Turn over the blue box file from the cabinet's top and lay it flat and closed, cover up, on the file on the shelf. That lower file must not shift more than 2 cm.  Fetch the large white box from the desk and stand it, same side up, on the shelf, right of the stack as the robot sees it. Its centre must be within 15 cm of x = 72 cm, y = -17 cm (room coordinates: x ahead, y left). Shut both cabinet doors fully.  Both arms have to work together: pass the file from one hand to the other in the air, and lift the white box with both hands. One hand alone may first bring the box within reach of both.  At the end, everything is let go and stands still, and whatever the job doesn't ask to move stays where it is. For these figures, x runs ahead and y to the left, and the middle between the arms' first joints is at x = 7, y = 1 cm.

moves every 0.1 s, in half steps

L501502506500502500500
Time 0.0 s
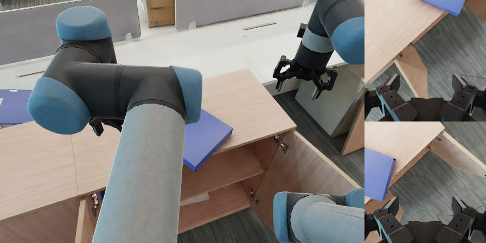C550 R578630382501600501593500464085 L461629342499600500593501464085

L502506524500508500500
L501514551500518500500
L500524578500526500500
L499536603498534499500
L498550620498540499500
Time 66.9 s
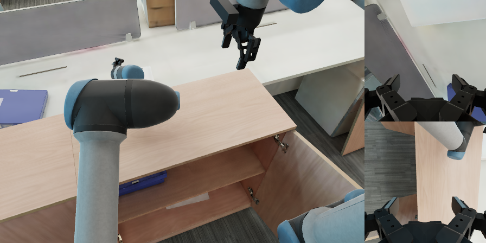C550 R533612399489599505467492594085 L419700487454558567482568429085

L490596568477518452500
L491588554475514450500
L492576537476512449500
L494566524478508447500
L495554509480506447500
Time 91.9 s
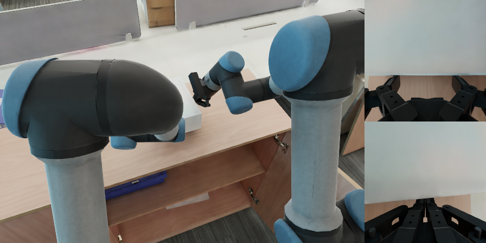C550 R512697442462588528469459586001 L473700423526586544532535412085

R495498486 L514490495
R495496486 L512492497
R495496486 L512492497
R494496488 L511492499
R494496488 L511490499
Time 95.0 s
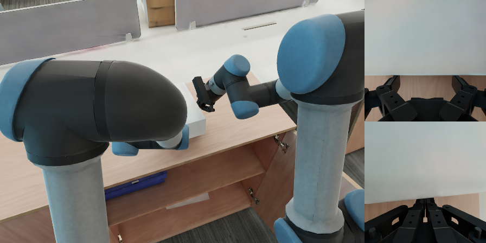C550 R515696434462589525469462587001 L477699414527587542533532411085

R507494465496498499499 L521486473
R508496463496498499499 L522486472497502498500
R508496463494498501499 L522486472497502498500
R504496472 L518488481
R502496474496498499499 L516490482498500496500
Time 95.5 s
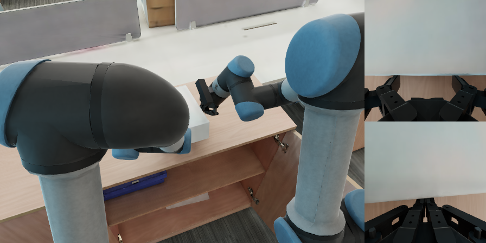C550 R518695428463590522468466588001 L479698408528588539533529410085

R505496471496498499499 L519490479497500498500
R508494463494498498499 L522488472495502496500
R507494462 L522486472
R507494462494500501499 L519486472497502498500
R507496462494500501499 L520488470497500498500
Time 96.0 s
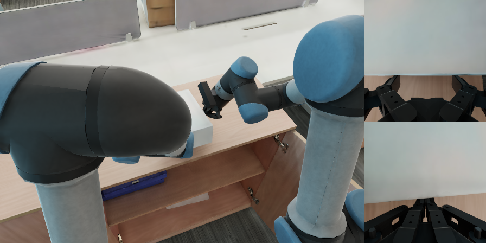C550 R521694421465592519468469589001 L482697401530589535533525409085

R508494463493498499499 L520488470495500496500
R507494465494498498499 L520488470
R502496474 L516490482497502498500
R504498472496500499499 L516490482
R506498469 L516490479497502498500
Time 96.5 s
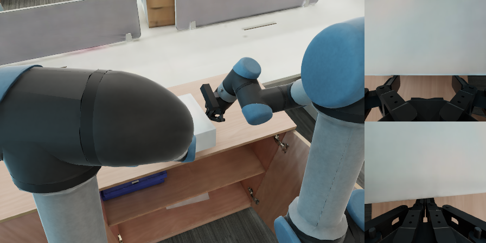C550 R523694416466593515467473591001 L484696396531590532534521408085

R508494463494498501499 L519488472497502498500
R508494463494498501499 L521488473495502496500
R508494463493498499499 L522488472
R508496463494500498499 L520488470495500496500
R508496463494500498499 L520488470
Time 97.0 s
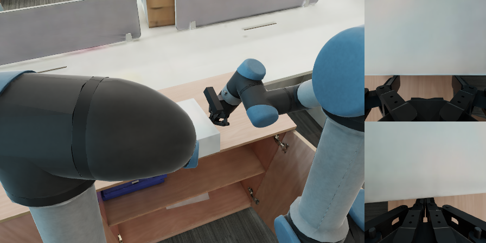C550 R526692409467594511467477592001 L487695389532590528534517408085

R508496463494500501499 L519488472495500496500
R504498472 L516490482
R504498475494498501499 L516490482
R505498471 L517490478498502496500
R508496463494498498499 L519488472497502498500
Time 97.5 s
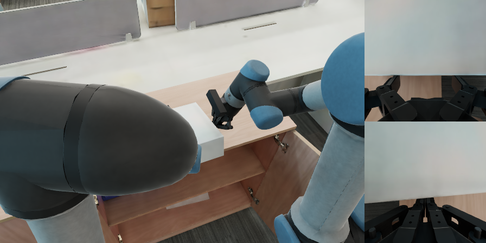C550 R529692404468594508466481592001 L490694383533591525534513407085

R508496463496500499499 L519488472495502496500
R508496463493500499499 L519488472
R508496463493500499499 L519488472495500496500
R508496463493498499499 L520488470
R508496463 L519488472495500496500
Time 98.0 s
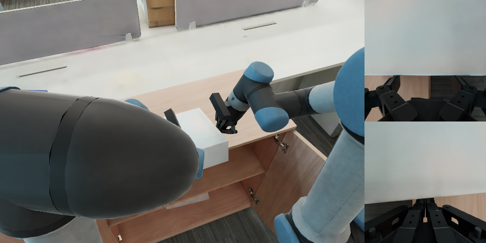C550 R532691397470595504466485593001 L493692376534591522535509407085

R505498471496498499499 L516490479
R505496471 L515490481497502498500
R506498469493500499499 L517490475497502498500
R508496463494500501499 L519490469
R508496463493500499499 L520490470496500495500
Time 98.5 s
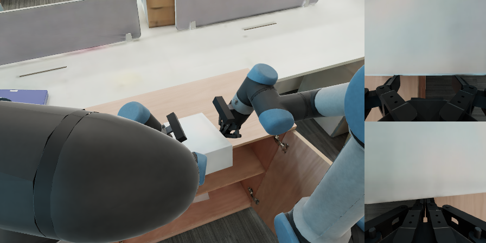C550 R534690391471596501466489593001 L495691370536592518535505406085

R508496463 L519490472495500496500
R510496465493498499499 L519490472495502496500
R510498465493498499499 L519490472497502498500
R510496465493500499499 L519490472497502498500
R504498472 L516490479
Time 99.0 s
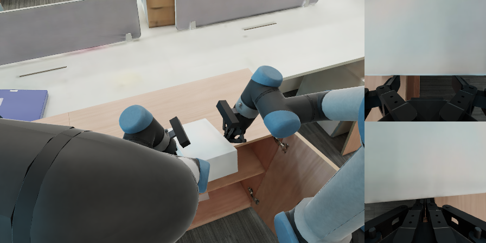C550 R537689384472596497466493594001 L498690364537592515535501406085

R505498471496500499499 L514490478497500498500
R506498469 L516492477496500495500
R508496463493498499499 L519490469495500496500
R510496465493500499499 L519490469495502496500
R510496465493500499499 L518490471
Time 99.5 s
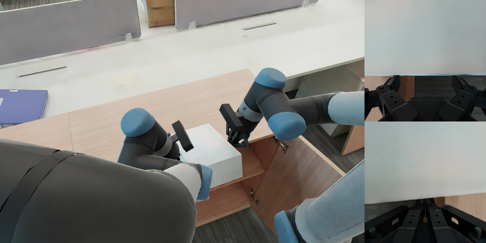C550 R540688378474596493466497594001 L501689358538592511535497406085

R510496465496500499499 L518490471495502496500
R510498465494498501499 L518492471
R510498465493498499499 L519490469495500496500
R505498474 L516494479
R505498474 L516492479497500498500
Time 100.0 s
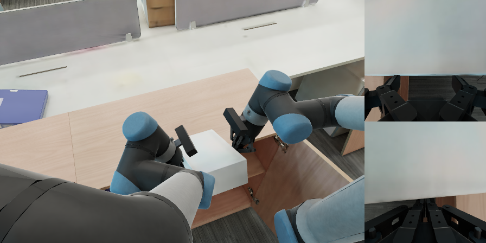C550 R542688372475596490466501594001 L504688352540591508535493407085

R506500469496500499499 L516494477497502498500
R509500462493500499499 L518492471495502496500
R509500462493500499499 L518494471495502496500
R511500463494500501499 L519494469495500496500
R510500465494500498499 L519494469
